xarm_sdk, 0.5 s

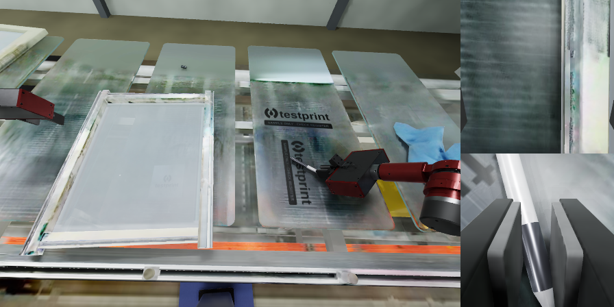R 460 -369 32, 42 34 -84, 62 -78 0, 11. L 629 479 111, 38 -1 -92, -2 -100 0, 60. Camera 227 -34 548, 51 -6 -86, -6 -100 4
right.set_servo_cartesian([460.1, -368.9, 31.9, -179.9, -32.9, 38.5])
right.set_gripper_position(124)
left.set_servo_cartesian([629.3, 479.1, 111.4, -179.9, -22.3, -1.4])
left.set_gripper_position(659)

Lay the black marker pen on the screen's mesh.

right.set_servo_cartesian([460.5, -362.4, 48.1, -180.0, -33.1, 38.5])
right.set_gripper_position(87)
left.set_servo_cartesian([629.3, 479.0, 111.5, -180.0, -22.4, -1.3])
left.set_gripper_position(669)
